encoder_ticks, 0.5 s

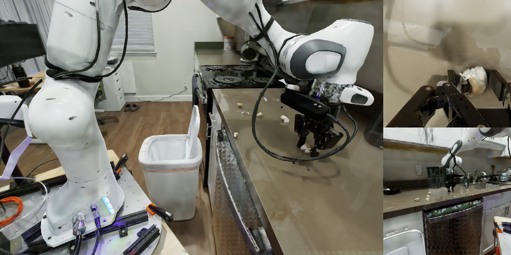R joints -14 26 -21 -102 12 126 -16, 550 -351 10, 0 0 -100, 39 92 0, 50. Camera -27 -492 350, 55 68 -49, 78 -63 0
1887,2345,1812,891,2179,3482,1864,50

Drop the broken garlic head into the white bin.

1884,2338,1815,885,2178,3481,1864,50
